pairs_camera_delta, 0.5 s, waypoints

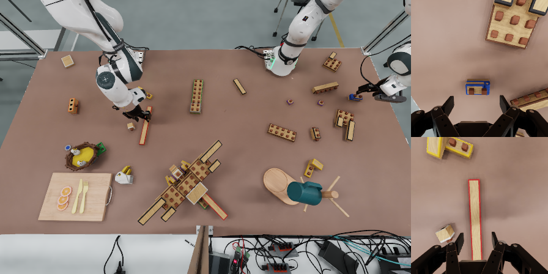R -358 -96 954, 4 33 94, 100 6 -6, 60. L 943 -255 989, 6 9 99, -99 -16 7, 89. Camera 939, -2 -34 -94

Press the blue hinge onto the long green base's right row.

R: position x=-6 y=-1 z=+2 rotation rx=-0.5 ry=-1.1 rz=+0.4 grip=-1 | L: position x=+0 y=+0 z=+0 grip=+1
